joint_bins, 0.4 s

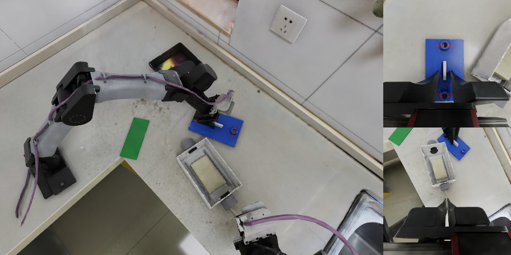R joints 1 93 80 -50 -44 -62, 371 -210 184, 33 70 -64, 94 -33 12, 2. L joints -15 139 111 -22 34 32, 542 78 34, 36 -68 -64, -87 -50 3, 31. Camera 284 -114 725, 24 30 -92, 79 -61 0

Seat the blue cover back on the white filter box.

128 128 128 128 128 128 0 128 127 126 131 128 128 89
